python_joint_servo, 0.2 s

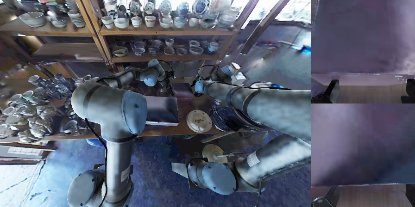R joints -94 -111 -108 -41 116 -96, 594 -361 113, 19 42 -89, 98 1 21, 88. L joints -107 -130 -78 -64 53 67, 592 -191 113, -21 -57 -79, -97 -1 25, 88. Camera 81 6 760, 52 -6 -85, -5 -100 3
right.servo_j([-1.639, -1.935, -1.889, -0.717, 2.018, -1.668])
right.gripper.move(0.088)
left.servo_j([-1.875, -2.264, -1.359, -1.121, 0.920, 1.177])
left.gripper.move(0.088)

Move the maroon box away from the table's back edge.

right.servo_j([-1.648, -1.944, -1.902, -0.700, 2.023, -1.679])
left.servo_j([-1.883, -2.276, -1.369, -1.095, 0.919, 1.169])
